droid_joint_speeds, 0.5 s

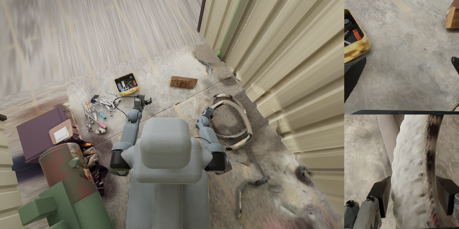R joints -67 70 12 80 53 -14 45, 459 -360 52, 54 -38 -75, -56 -83 1, 52. L joints 71 -74 -25 -101 -13 38 1, 536 220 215, 79 -11 -60, -15 -99 -2, 101. Camera -47 -21 1514, 31 1 -95, 2 -100 0

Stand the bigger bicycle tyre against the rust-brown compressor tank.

[0.00, 0.00, 0.00, 0.01, 0.00, 0.00, 0.00, 1.00, 0.00, 0.01, -0.01, 0.00, -0.01, 0.01, 0.01, 0.00]
